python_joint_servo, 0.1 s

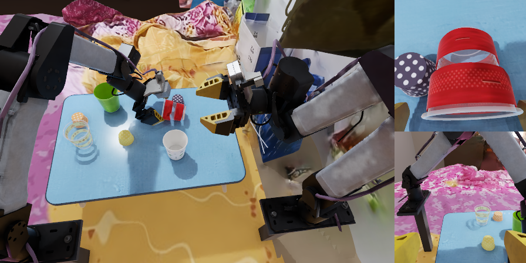R joints 17 90 17 72 -72 0, 212 -79 262, 0 100 -1, 100 0 -2, 73. L joints -23 144 94 -28 45 73, 390 15 36, -15 -71 -69, -98 20 0, 94. Camera -101 -4 662, 52 -11 -84, -12 -99 6
right.servo_j([0.305, 1.569, 0.290, 1.261, -1.262, 0.002])
right.gripper.move(0.073)
left.servo_j([-0.406, 2.511, 1.634, -0.486, 0.785, 1.282])
left.gripper.move(0.094)

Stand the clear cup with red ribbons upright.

left.servo_j([-0.418, 2.513, 1.616, -0.472, 0.771, 1.269])
